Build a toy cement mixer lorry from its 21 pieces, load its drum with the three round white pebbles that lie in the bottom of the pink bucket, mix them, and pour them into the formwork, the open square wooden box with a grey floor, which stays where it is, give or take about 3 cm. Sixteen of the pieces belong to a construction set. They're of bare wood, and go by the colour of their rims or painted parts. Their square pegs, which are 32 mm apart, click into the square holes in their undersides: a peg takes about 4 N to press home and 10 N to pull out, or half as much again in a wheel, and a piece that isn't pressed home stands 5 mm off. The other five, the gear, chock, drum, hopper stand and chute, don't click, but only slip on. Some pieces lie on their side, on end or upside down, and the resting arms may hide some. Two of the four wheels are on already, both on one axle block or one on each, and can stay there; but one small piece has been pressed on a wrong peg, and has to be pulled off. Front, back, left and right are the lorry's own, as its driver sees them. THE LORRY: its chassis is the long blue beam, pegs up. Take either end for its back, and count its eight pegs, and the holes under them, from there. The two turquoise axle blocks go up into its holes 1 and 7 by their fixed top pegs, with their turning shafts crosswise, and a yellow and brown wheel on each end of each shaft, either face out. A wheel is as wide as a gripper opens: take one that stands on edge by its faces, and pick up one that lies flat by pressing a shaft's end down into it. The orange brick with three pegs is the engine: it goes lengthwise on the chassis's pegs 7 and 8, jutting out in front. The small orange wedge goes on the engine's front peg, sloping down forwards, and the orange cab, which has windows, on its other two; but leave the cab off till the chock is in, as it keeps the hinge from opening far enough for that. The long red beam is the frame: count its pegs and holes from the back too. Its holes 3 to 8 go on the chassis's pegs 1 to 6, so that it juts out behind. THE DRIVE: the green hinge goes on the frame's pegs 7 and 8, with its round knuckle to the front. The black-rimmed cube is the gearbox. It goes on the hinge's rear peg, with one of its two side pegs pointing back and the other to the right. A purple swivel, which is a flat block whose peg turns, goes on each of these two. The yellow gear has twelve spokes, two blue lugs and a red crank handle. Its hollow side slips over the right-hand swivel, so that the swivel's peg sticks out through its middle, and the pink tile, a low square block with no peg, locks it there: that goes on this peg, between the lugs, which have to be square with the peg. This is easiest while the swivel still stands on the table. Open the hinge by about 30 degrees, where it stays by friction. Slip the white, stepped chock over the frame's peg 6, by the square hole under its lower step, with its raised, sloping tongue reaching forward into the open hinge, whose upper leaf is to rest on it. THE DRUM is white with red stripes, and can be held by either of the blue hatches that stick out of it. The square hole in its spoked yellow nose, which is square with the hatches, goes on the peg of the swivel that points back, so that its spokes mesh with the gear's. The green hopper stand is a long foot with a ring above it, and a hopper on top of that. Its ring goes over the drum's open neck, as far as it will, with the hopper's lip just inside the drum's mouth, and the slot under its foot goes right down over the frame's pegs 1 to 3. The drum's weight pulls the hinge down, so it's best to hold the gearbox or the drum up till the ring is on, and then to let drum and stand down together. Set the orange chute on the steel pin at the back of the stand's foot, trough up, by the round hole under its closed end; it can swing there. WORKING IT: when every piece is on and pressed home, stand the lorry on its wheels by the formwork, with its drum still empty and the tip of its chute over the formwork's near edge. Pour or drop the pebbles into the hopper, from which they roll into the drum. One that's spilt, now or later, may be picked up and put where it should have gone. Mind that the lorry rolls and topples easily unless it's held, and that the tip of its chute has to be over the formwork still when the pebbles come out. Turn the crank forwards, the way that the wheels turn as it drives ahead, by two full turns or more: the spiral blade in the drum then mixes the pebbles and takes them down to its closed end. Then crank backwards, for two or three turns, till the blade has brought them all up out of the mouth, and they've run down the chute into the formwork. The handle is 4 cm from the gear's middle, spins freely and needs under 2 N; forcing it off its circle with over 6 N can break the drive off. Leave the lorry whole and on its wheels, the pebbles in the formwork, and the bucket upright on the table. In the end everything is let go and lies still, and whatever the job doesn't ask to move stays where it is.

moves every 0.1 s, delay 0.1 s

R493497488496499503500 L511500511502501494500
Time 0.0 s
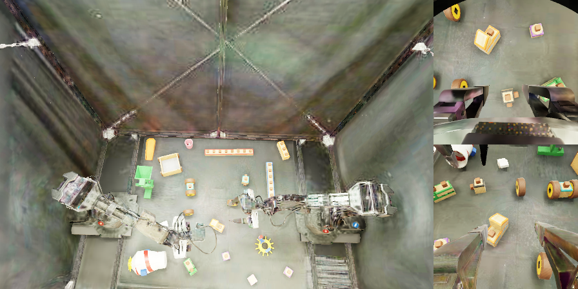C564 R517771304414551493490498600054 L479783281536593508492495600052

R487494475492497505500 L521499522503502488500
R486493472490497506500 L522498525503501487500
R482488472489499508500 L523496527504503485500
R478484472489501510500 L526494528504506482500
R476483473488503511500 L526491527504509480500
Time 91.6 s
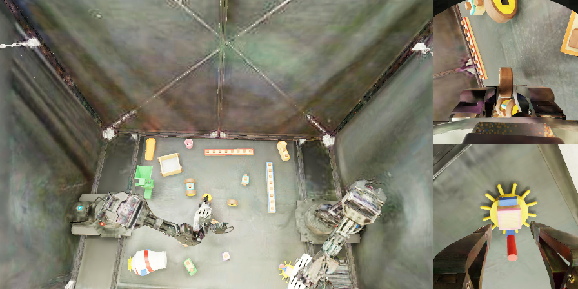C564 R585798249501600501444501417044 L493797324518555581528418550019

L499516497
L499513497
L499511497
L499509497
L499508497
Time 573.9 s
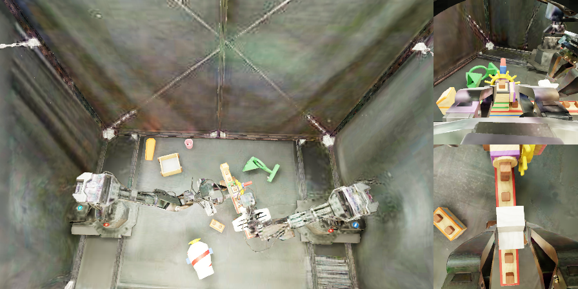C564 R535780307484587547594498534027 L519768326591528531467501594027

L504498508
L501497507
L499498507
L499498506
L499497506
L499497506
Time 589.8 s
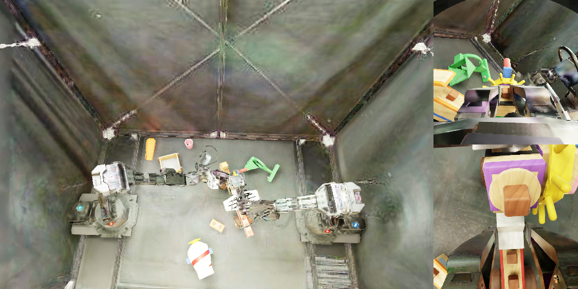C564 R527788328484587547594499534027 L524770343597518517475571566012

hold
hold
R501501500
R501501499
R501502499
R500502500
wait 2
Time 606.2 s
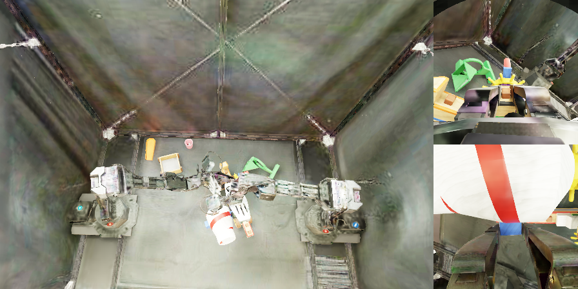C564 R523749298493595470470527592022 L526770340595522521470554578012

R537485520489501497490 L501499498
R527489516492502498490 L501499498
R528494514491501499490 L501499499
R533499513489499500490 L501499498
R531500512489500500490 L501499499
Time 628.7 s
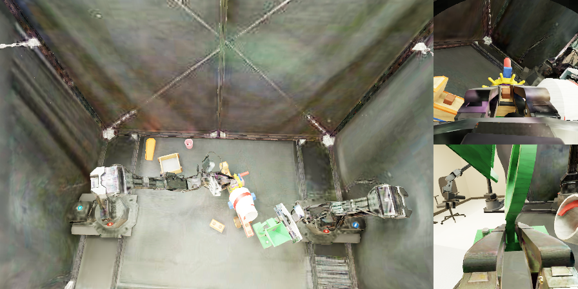C564 R550754281409485461460512591009 L526771340595522521470554579012

R485528505497501486493 L501498499
R485520506498502489493
R482511509499502493493 L501498499
R481507511500502495493 L501498499
R481505513500503496493 L501498499
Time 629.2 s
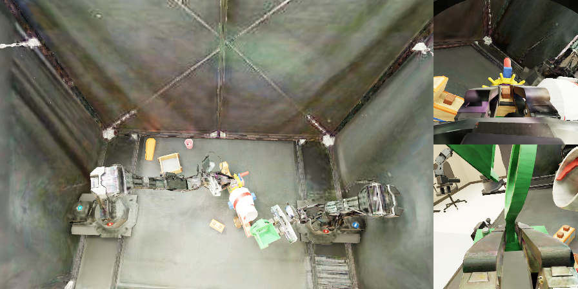C564 R547764282407499462463521590009 L526771340595522521470554579012

R484504511500502497493 L501498499
R487502508 L501498499
R490502508 L501498499
R492502507 L501498499
R493500508 L501498499
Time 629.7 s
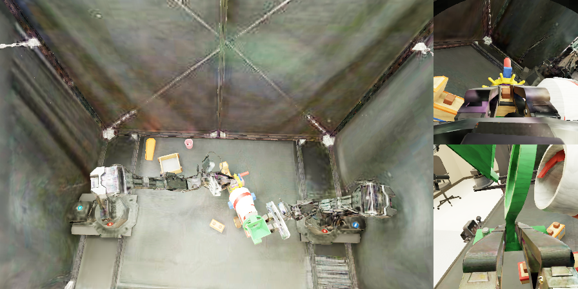C564 R542767287407504464466522591009 L526771340595522521470554579012

R494500508 L501498499
R494500508 L501498499
R494499507499500501493 L501498499
R495499504 L501498499
R496498502 L501498499
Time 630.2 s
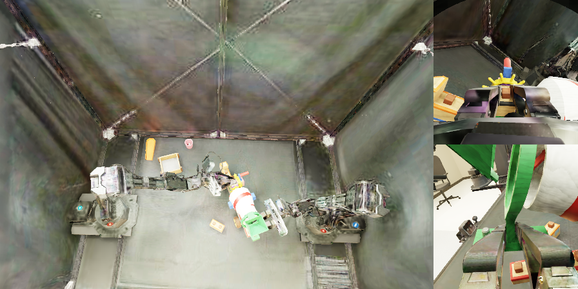C564 R541768290407504465466523591009 L526771340595522521470554579012

R497497501 L501498499
R497497500 L501498499
R497498500 L501498499
R497498500
R498498500 L501498499
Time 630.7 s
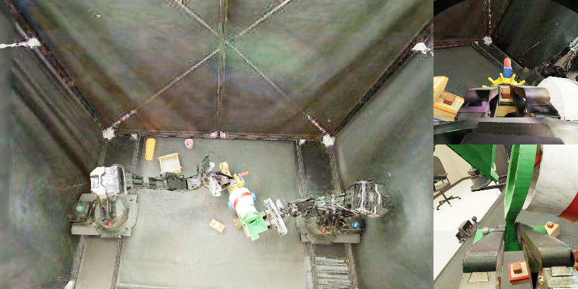C564 R540768290407503465466523591009 L526771340595522521470554579012

R499498500 L501498499
L501498499
L501498499
L501498499
L501498499
R502499501 L501498499
R503499503501498501493 L501498499
R503499504 L501498499
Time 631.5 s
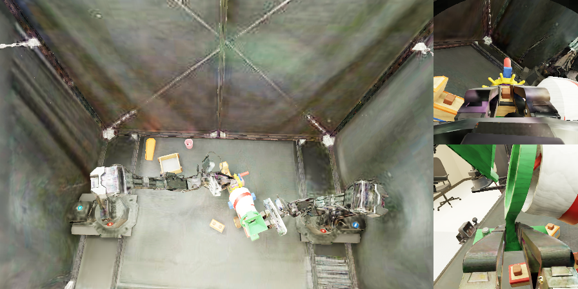C564 R540767290407503463465522591009 L526771340595522521470554579012

R501500506
R499502504 L501498499
R499503504
R498503506
R498503507 L501498499
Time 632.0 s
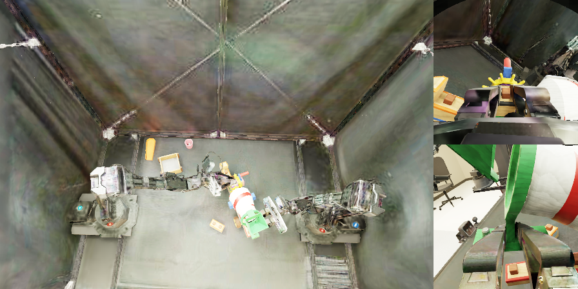C564 R540768292407502462464522591009 L526771340595522521470554579012

R499502505 L501498499
R499502506 L501498499
R499501506 L501498499
R499501506 L501498499
R499501506
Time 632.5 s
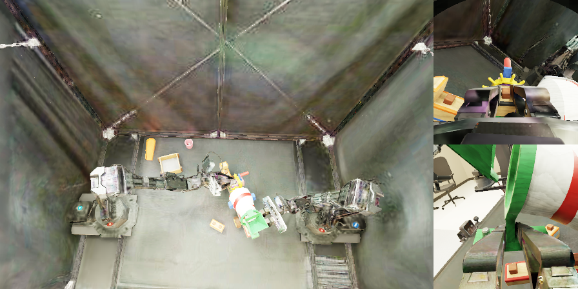C564 R540768292408502461462522590009 L526771340595522521470554579012

R499501506 L501498499
R499501505 L501498499
R499501504 L501498498
R499501503 L501498497
L501499497
L502498495
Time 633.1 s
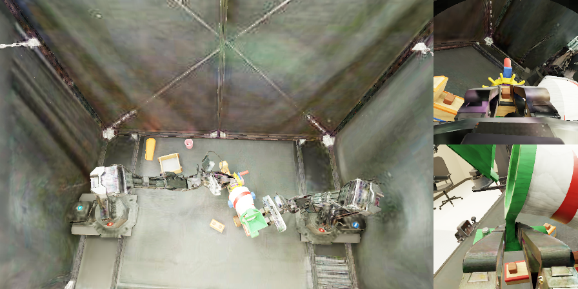C564 R540768293407502462464522590009 L525771341595523521469554579012

L502498495
R501499499 L502498495
R502499497 L502498495
R503498496 L502498495
R505499495501499500493 L502498494
R505500495 L502498494
R505501496501497500493 L502498494
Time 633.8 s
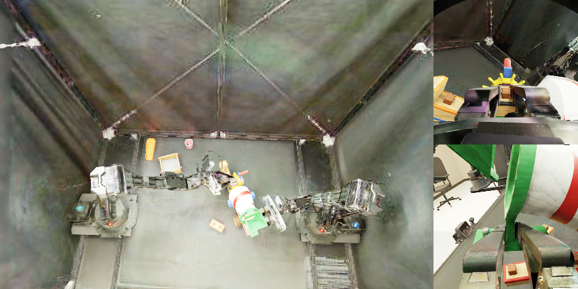C564 R540768293407502464465522591009 L525771341595523522469554579012

R504501497 L502498494
R503502499 L502498494
R502502499 L502499494
R500502501 L502499494
L502498494
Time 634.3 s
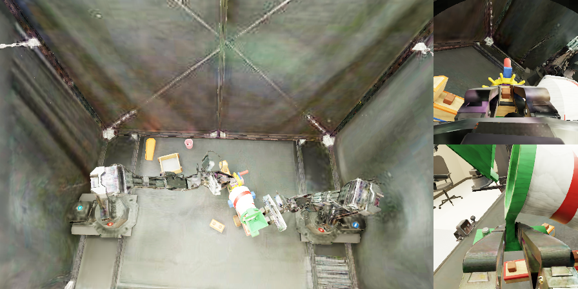C564 R540769293408502462463521590009 L525771342595523522469554579012

L502498494
L502498493
L502498492
L502498492
L502498492
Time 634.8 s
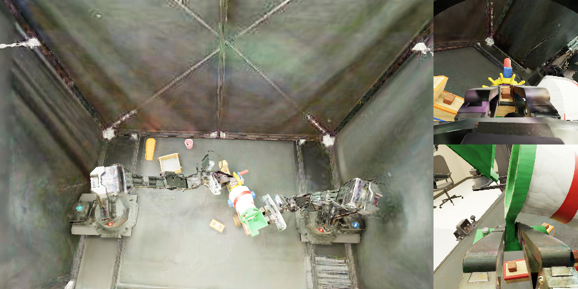C564 R540769294408502461463521590009 L525771342595523522469553579012

L502498492
L502498492
R502499496 L502498492
R503498494 L502498492
R504498493 L502498492
R505498491499499500493 L502498492
R508499487 L502498492
R507499488 L502498492
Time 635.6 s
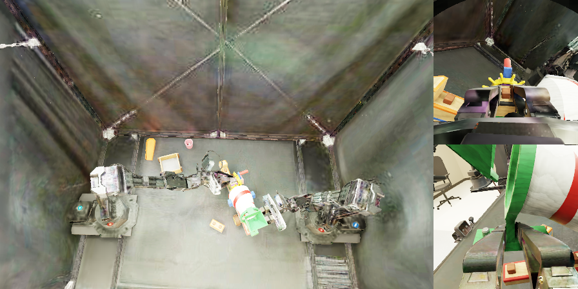C564 R540768294407502463464521591009 L525771342595523522469553579012

R506500489500497500493 L502498493
R506502491500496499493 L502498494
R506502492500496499493 L502498495
R505502493499497500493 L501498496
R504501493 L501498497
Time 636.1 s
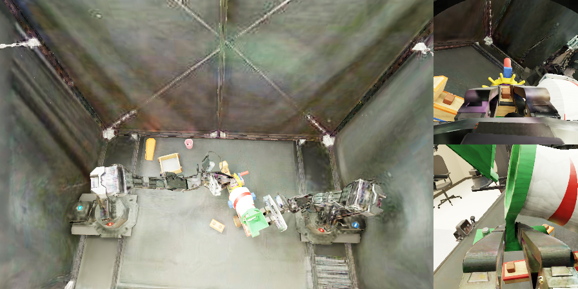C564 R541768293407502462463520591009 L526771341595523521470553579012

R504502493 L501498497
R504502493 L501498497
R504502493 L502498497
R504501494 L501498498
R502501495 L501499498
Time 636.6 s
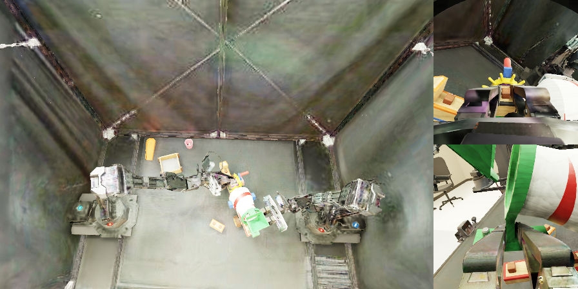C564 R541768293408501462463521590009 L526771340595523521470553579012

R502501496 L501498498
R502501497
L500498502
L500498501
L500498501
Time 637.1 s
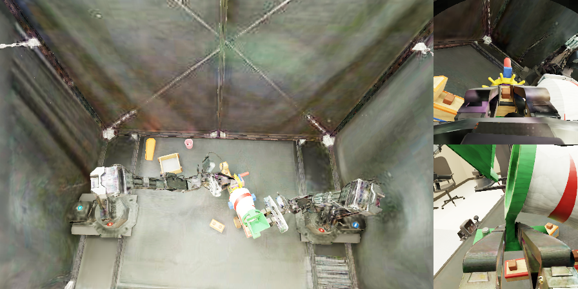C564 R542768292408501461462522590009 L526771340595523520470554579012

hold
R498501499
R497502499
R498502499
R498502502
R497502504
R497502505
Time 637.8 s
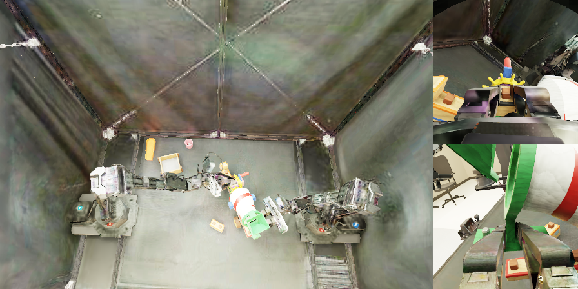C564 R542769291408502460461522590009 L526771340595523520470554579012

R496500506 L500498501
R495500508
R496499507
R496499505
R496498503
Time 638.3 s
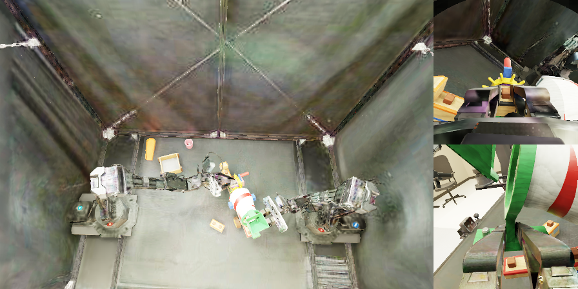C564 R541770292408502460461522589009 L526771340595523520470554579012

R496498503
R496497504
R497498504
R498499503
R498499502
hold
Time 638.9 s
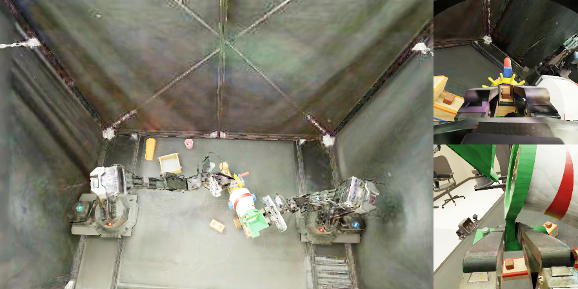C564 R541770293408502460462522590008 L526771340595523520470554579012

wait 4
R499500502
R499500503
R498501506501500500493
R498502508
R498502506
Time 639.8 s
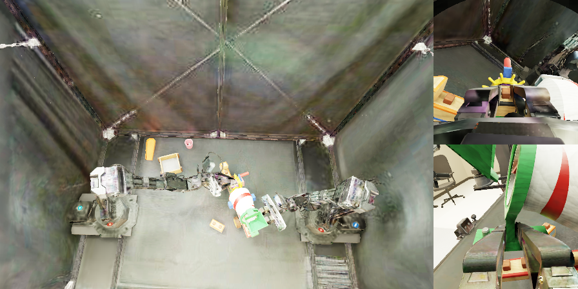C564 R540770294408502460461520590009 L526771340595523521470554579012

R498502505
R498502505
R499502505
R499501505
R499501505
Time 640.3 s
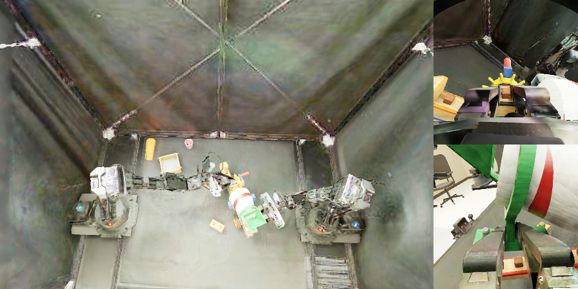C564 R539771296408502460461521590009 L526771340595523521470554579012

R499501504
R500501502
hold
hold
hold
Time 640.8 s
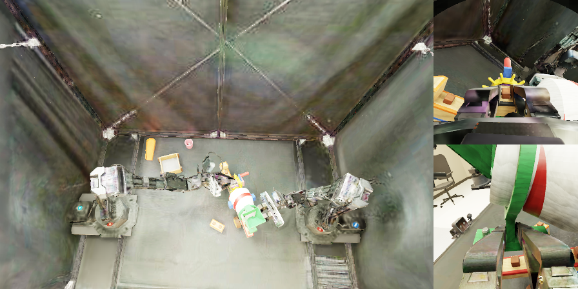C564 R539771297408502460461521590009 L526771340595523521470554579012

R500503499503501501493 L501500499503500501490
R500508498505502502493 L502501497506500502490
R501510496505502502493 L502502495508501503490
R502511493504501502493 L503502493509501503490
R503512493504501502493 L503504493509501504490
R504512492504501501493 L504504492509501504490
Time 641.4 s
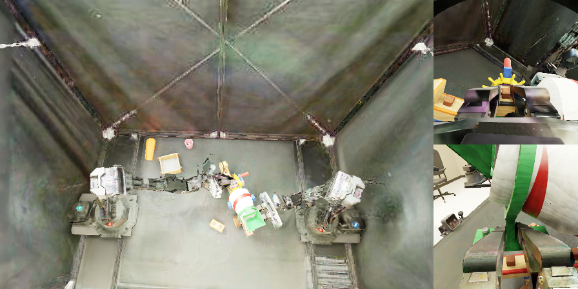C564 R538774298407501463463511592009 L526771339594524523468545583012

R504508494 L503504492506501503490
R504508494501501500493 L504503492505501502490
R504508494502501501493 L504503492506501503490
R504508494502501501493 L504504492506502503490
R504508494502501500493 L504504492506502503490
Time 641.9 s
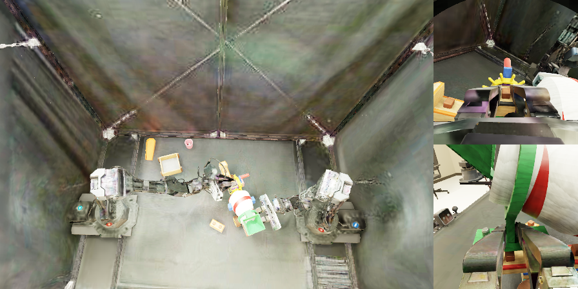C564 R537778297406500466466503594009 L526771338593525526466535587012

R504509494503501500493 L504503492507502503490
R504508494503501500493 L505504492507502503490
R505504494 L504504493504502502490
R505502496 L505502494
R505501496 L504503495
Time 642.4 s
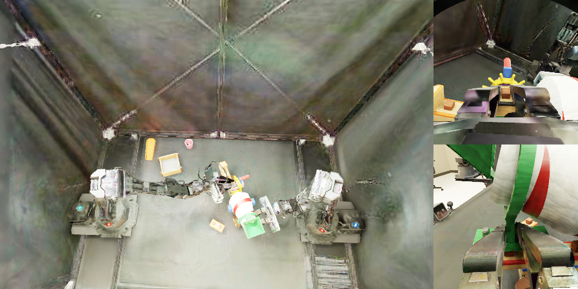C564 R537780296406500467467499594009 L526772337593526527466530589012

R505501496 L504503495
R505501496 L504502495
R504501496 L504502496
R503500497 L503503496
L502502498
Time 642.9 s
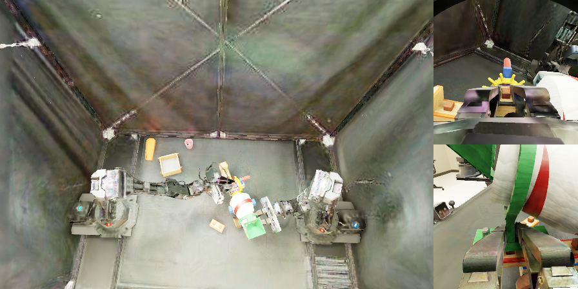C564 R539781295406501467467500594009 L527772336593525526467528590012

L500503500
L499502500
L499502501
L499503500
L499503500
L499502500
R500499500500499501493 L499502500
R501499500500497502493 L499503500
R500500501 L499502500
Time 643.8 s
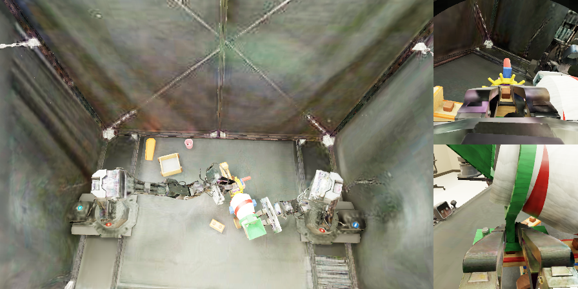C564 R539780294406500465465500594009 L527772336593525526467528590012

R500503501 L499502500
R498503501 L499502500
R498503501 L499502500
R498502501
R498502501 L499502500
